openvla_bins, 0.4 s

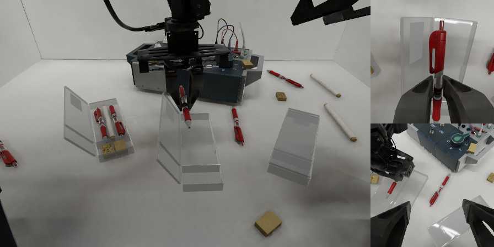R 174 -141 289, -41 21 89, 87 -22 45, 68. L -1 -42 422, 2 80 60, 99 -8 8, 9. Camera 312, 0 -81 -59

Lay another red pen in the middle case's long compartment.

128 128 128 128 128 128 255 133 149 138 128 132 131 0
